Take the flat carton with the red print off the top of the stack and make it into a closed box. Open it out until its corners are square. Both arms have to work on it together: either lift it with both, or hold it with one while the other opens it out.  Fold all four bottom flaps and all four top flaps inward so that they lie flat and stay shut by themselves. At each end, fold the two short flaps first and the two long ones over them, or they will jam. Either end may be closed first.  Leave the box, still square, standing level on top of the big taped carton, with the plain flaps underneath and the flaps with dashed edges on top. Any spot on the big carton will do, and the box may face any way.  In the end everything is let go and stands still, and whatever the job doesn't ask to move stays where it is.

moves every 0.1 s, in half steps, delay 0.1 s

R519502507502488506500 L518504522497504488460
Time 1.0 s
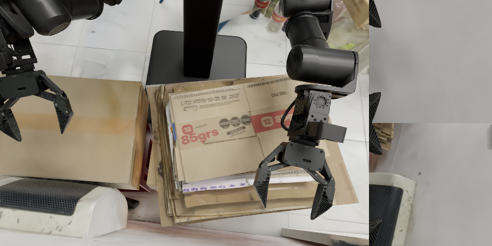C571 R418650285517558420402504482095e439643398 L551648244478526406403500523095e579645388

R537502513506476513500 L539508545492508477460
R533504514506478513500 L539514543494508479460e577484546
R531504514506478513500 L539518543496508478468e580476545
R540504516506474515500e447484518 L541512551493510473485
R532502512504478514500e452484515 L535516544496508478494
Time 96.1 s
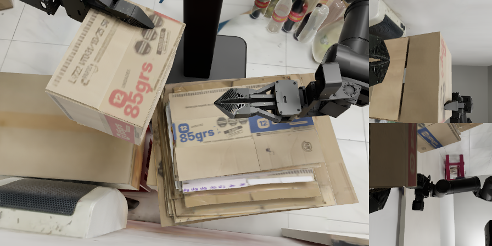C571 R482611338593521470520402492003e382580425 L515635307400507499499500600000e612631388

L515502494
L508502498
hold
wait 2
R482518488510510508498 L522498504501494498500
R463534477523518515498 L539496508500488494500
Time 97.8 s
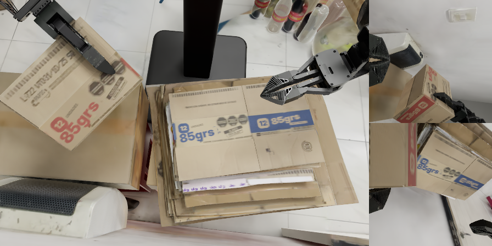C571 R457633323561567457535429438003e382577427 L541633312407522470469499595000e623617414

R460536474525520516498 L529500509501490496500
R462538475524520518498 L509502504
R462544475524520518498
R467546476523518517498
R466552474523520517498
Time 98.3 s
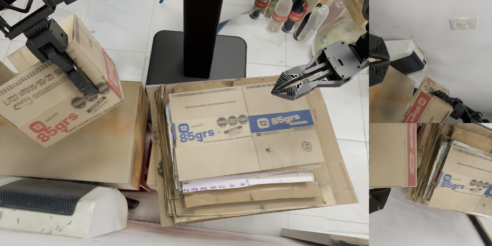C571 R445644316540584464529451418003e379574415 L546633313410524465463500593000e622615421

R468558475526520518498
R484540488518510512498
R488542487513508511498
R479558483518516514498
R486552485517512510498
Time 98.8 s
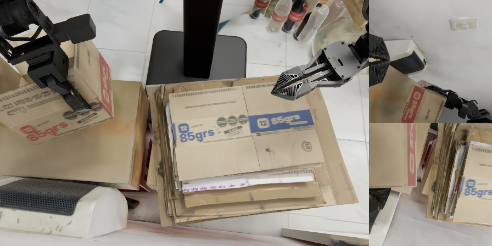C571 R438656310524594474521469407003e379570398 L546633313410524465463499593000e622615421

R490554486515510510498
R485566483518514512498
R490568486518512512498
R490568484516512512498
R490572486518512512498
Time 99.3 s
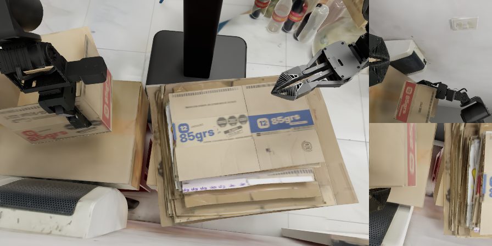C571 R434671306512598486511485402003e384569378 L546633313410524465463499593000e622615421

R491576488518512512498
R495548491510506508498
R498546494508504506498
R495562491508508506498
R494576493510510508498
